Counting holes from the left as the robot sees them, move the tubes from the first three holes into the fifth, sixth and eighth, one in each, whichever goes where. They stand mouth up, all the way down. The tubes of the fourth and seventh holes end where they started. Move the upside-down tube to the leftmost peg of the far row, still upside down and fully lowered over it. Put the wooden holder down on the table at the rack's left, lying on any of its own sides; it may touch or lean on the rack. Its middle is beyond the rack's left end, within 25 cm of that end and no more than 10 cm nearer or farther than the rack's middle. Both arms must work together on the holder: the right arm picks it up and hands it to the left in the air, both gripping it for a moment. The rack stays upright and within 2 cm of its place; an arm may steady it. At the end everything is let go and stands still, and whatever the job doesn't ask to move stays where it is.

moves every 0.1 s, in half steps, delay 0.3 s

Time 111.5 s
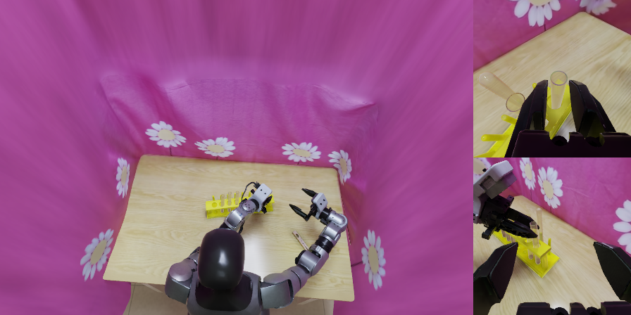C558 R561748365426518565566502575082e564739300 L538763374562549562569504428021e481747314

L489412485497506497500
L477396475491512498500
L448438505486522498507
L420490539480528498507
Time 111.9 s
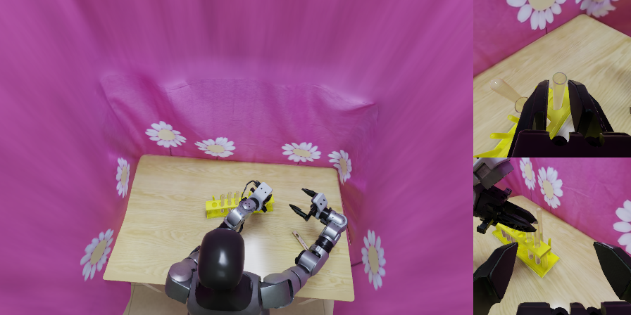C558 R561748365426518565566502575082e564739300 L538760374561549562569506428020e481746315

L431524549480524498508
L461522532486522495505
L492510512491514495500
L498498506498506496500
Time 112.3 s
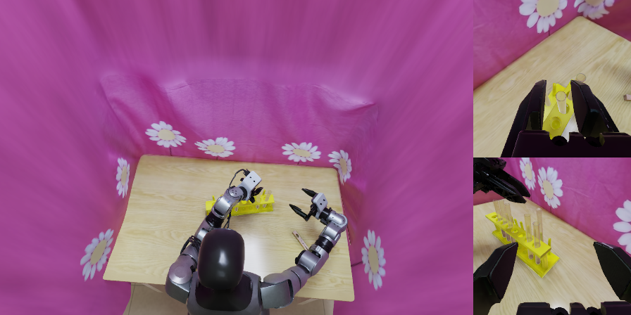C558 R561748365426518565566502575082e564739300 L525749379566554553562502422027e474739323

L506490500
L508488499501504496500
L506490500
L506490500
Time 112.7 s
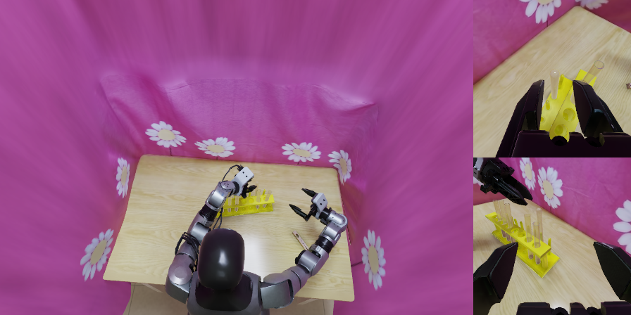C558 R561748365426518565566502575082e564739300 L522753382569556546557497418030e468736326

L503490500
L502494501
L502496501
L500496503
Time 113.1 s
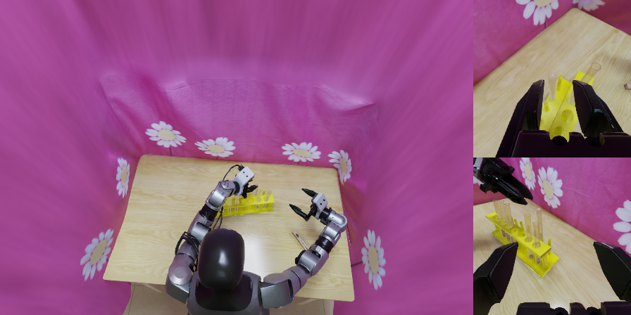C558 R561748365426518565566502575082e564739300 L522752381570555545555497417030e469736326

hold
hold
hold
L509520508501502498500
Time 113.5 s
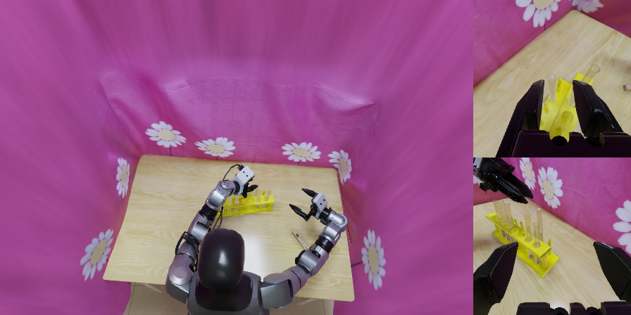C558 R561748365426518565566502575082e564739300 L523751381571555545555497417030e469736326

L522540517503504500500
L530556524504506501494
L530564526505506504494
L524550521506504502500
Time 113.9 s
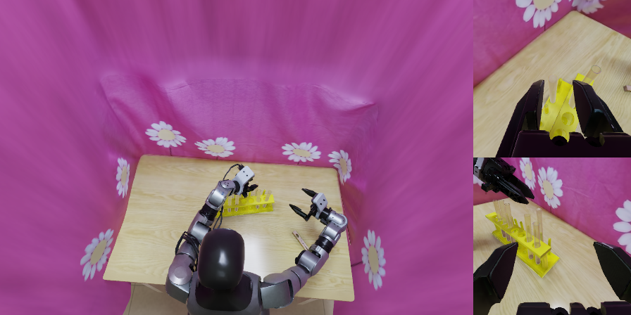C558 R561748365426518565566502575082e564739300 L523752382572554544555496416030e469735326

L512542516
L503526508
L499512504
L498508499500502503481
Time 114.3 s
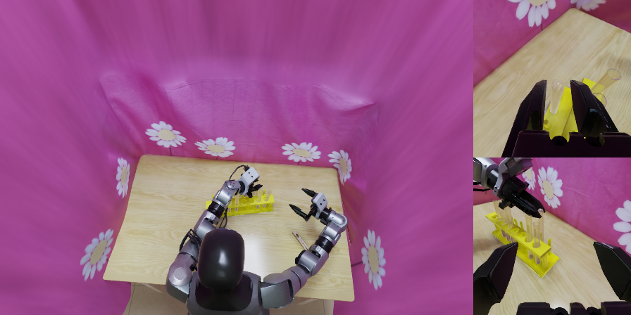C558 R561748365426518565566502575082e564739300 L529761386573553543552497415025e474732326

L501502498500502503481
L501504498500502503491
L501504498502502501493
L501504498502502501493
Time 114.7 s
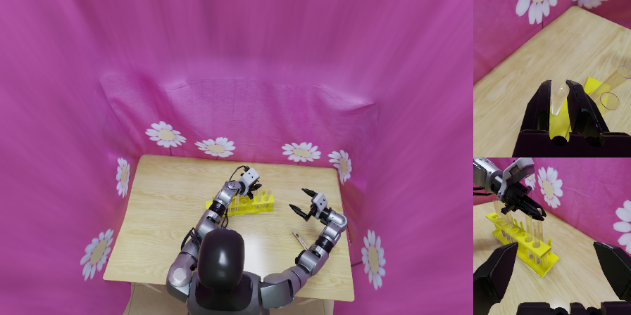C558 R561748365426518565566502575082e564739300 L529763387573553543552497415014e476730326

L501502498502500501493
hold
hold
hold
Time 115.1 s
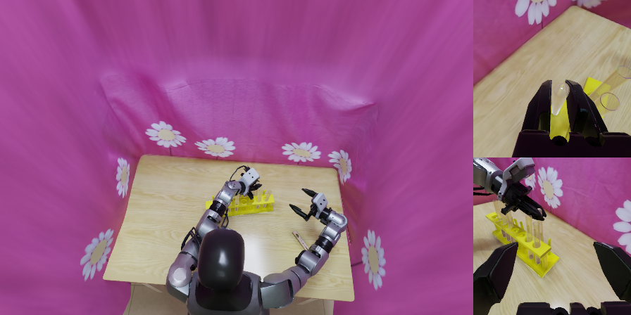C558 R561748365426518565566502575082e564739300 L529763387573552543552498414014e476730326

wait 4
L503500500497500503490
L507498501
L506494502499500504490
L506486502
